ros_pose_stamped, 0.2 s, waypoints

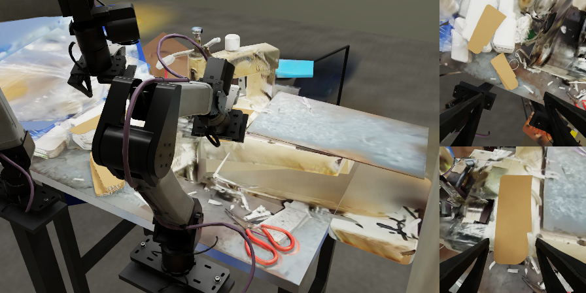R 304 -163 152, 67 18 -72, 26 -97 0, 71. L 194 84 242, 28 12 -95, 39 -92 0, 89. Camera -453 -579 677, 73 41 -55, 49 -87 0
right_pose: {position: {x: 0.3043, y: -0.1629, z: 0.1522}, orientation: {x: -0.920, y: -0.119, z: -0.370, w: 0.050}}
right_gripper: {position: 0.0707}
left_pose: {position: {x: 0.1936, y: 0.0842, z: 0.2423}, orientation: {x: -0.968, y: -0.199, z: -0.151, w: 0.030}}
left_gripper: {position: 0.0891}

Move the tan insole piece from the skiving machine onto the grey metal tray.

right_pose: {position: {x: 0.3050, y: -0.1635, z: 0.1477}, orientation: {x: -0.920, y: -0.115, z: -0.371, w: 0.048}}
right_gripper: {position: 0.0717}
left_pose: {position: {x: 0.1937, y: 0.0840, z: 0.2423}, orientation: {x: -0.968, y: -0.200, z: -0.150, w: 0.030}}
left_gripper: {position: 0.0896}
